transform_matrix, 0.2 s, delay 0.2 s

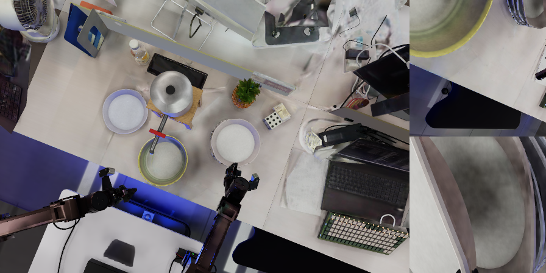R 441 -310 121, 66 16 -73, -71 -16 -68, 3. L 219 15 250, 43 -55 -72, 44 -57 70, 32. Camera 426 -190 1514, 6 2 -100, 36 -93 0
right matrix: 0.229 -0.713 0.663 0.441 -0.973 -0.160 0.164 -0.310 -0.011 -0.683 -0.731 0.121; gripper: 0.003
left matrix: 0.793 0.437 0.425 0.219 0.610 -0.566 -0.555 0.015 -0.001 0.699 -0.715 0.250; gripper: 0.032

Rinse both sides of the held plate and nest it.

right matrix: 0.239 -0.704 0.669 0.442 -0.971 -0.165 0.173 -0.308 -0.011 -0.691 -0.723 0.124; gripper: 0.000
left matrix: 0.792 0.438 0.425 0.219 0.610 -0.566 -0.554 0.015 -0.002 0.699 -0.716 0.249
